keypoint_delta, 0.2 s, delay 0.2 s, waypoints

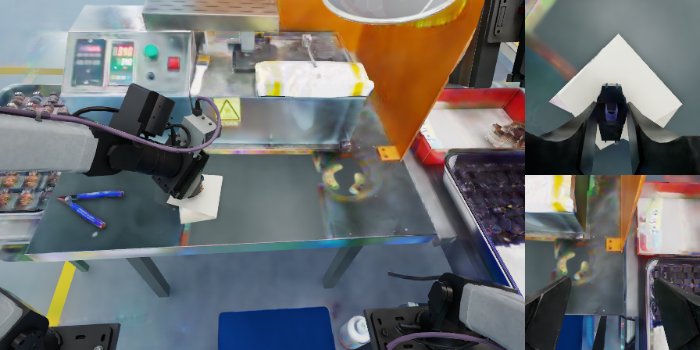R 327 242 373, -6 55 83, 100 -2 8, 87. L -130 518 364, 46 78 42, 69 -1 -72, 29. Camera 551, 3 80 60, 100 -3 0

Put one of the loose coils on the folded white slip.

R500500500 L500497503490499512513499487
